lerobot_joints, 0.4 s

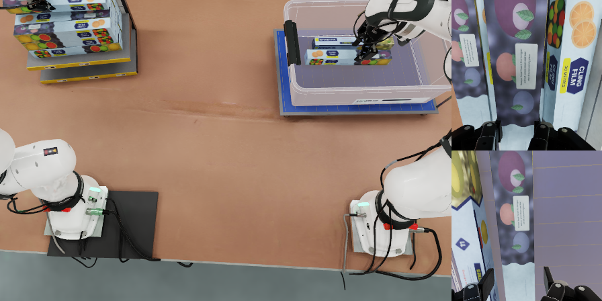R joints -2 20 5 -118 17 139 77, 589 -464 113, -1 21 -98, -100 -5 0, 65. L joints 20 1 -7 -120 -20 132 -71, 596 628 295, 27 -20 -94, 96 16 25, 37. Camera -196 -1 1142, 33 1 -94, 5 -100 0
{"right_j1.pos": -2.4, "right_j2.pos": 20.5, "right_j3.pos": 4.7, "right_j4.pos": -118.5, "right_j5.pos": 16.5, "right_j6.pos": 138.7, "right_j7.pos": 77.3, "right_grip.pos": 73, "left_j1.pos": 20.0, "left_j2.pos": 0.6, "left_j3.pos": -6.7, "left_j4.pos": -120.3, "left_j5.pos": -20.3, "left_j6.pos": 131.8, "left_j7.pos": -71.1, "left_grip.pos": 42}

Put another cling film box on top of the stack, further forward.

{"right_j1.pos": -2.1, "right_j2.pos": 22.8, "right_j3.pos": 4.6, "right_j4.pos": -117.8, "right_j5.pos": 16.8, "right_j6.pos": 139.8, "right_j7.pos": 77.4, "right_grip.pos": 72, "left_j1.pos": 20.1, "left_j2.pos": 2.4, "left_j3.pos": -6.7, "left_j4.pos": -120.3, "left_j5.pos": -21.6, "left_j6.pos": 133.6, "left_j7.pos": -69.7, "left_grip.pos": 0}
